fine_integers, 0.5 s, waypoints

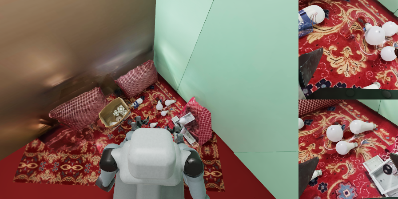R 309 -207 240, 82 13 -56, 16 -99 0, 101. L 388 77 192, 79 -29 -54, -12 -94 33, 101. Camera 22 9 1464, 40 2 -92, 4 -100 0
30863,-20706,24005,-27005,-2105,-14393,10140,38830,7690,19225,24792,661,12673,10140

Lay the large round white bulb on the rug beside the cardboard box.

30863,-20706,24005,-27005,-2105,-14393,10140,48054,-9000,13759,25076,-1151,9435,10140
